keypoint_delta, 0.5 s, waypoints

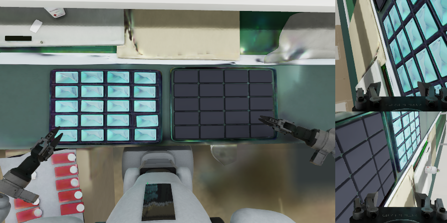R 427 753 -10, -82 44 38, -40 -90 18, 64. L -377 748 -60, 42 52 74, -26 85 -46, 65. Camera 950, 5 100 3, 100 -5 0

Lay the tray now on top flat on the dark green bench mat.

R476489495498506486491496484 L452489483491506500490498508
